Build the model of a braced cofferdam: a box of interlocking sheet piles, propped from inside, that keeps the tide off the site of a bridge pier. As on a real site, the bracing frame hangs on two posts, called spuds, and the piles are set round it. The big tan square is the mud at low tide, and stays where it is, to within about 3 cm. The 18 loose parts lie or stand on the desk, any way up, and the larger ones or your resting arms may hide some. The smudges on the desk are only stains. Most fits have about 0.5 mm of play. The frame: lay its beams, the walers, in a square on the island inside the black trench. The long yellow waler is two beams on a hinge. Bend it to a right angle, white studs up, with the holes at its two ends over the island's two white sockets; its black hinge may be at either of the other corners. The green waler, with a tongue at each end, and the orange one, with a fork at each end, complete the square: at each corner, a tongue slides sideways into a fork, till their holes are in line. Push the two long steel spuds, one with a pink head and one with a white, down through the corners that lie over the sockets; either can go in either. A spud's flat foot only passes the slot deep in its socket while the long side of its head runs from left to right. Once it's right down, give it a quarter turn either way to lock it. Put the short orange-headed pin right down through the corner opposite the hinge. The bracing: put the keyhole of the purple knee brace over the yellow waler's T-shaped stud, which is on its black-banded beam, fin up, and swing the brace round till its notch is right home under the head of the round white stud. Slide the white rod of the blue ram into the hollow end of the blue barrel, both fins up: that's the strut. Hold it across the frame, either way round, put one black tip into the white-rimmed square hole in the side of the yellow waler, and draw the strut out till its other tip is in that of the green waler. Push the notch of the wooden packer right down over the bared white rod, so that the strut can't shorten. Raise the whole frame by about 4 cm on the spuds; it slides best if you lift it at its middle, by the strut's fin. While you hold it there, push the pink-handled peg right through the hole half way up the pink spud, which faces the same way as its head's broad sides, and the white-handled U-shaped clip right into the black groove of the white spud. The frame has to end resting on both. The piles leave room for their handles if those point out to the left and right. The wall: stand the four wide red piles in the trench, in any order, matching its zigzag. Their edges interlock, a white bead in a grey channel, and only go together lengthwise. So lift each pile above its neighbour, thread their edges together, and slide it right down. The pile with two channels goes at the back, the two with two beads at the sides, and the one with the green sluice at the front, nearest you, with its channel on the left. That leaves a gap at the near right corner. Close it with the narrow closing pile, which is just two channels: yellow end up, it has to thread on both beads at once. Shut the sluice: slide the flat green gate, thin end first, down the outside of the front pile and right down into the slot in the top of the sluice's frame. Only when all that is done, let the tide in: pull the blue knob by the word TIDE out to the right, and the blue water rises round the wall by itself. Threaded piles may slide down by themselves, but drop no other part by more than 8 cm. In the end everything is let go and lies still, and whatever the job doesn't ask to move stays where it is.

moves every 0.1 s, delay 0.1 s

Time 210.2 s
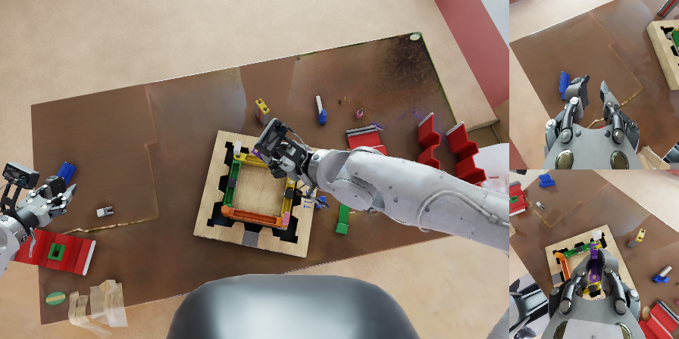C574 R505704318430561538551506586009e607628255 L387722304537556574592490461019e370627206

R506513497498493490492 L463512498495499508500
R504508499500495493492 L476508499497500505500
R504509498499494494492 L476509501497500505500
R506513497498493491492 L471514500495500507500
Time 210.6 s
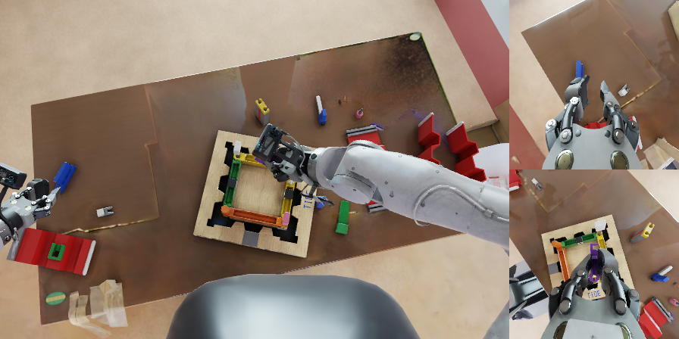C574 R507709315434569530544503590009e605627257 L376726303532563571592496462019e370627208

R507514498498493490492 L467517500495499508500
R506516496498490489492 L482517505497499505500
R508521495497488487492 L496517511
R505513498498493491492 L502511508
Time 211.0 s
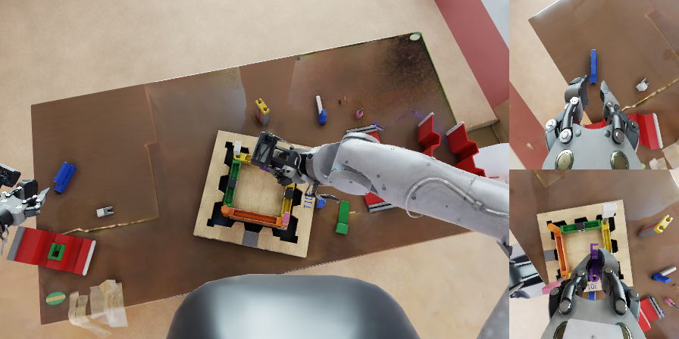C574 R510716313441579519532501595009e601625260 L367732305526569568593501463019e371628214

R503511500499495493492 L500505502
R504513499499494493492 L498501499
R504514499499494492492
R502510499499496494492
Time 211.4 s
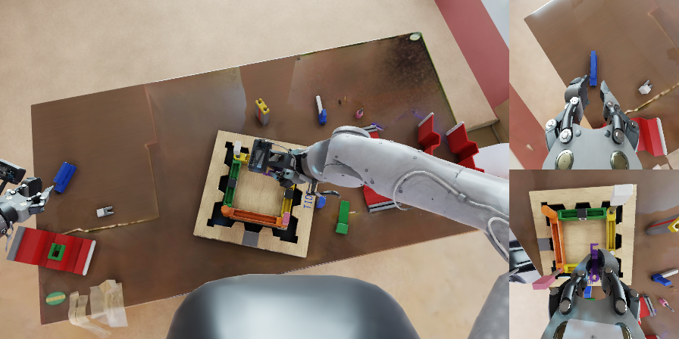C574 R511721312449585512523500597009e596625262 L367734306526569567593501463019e372629218

R500508500500498498492
R501508501
R501509500
R500508501
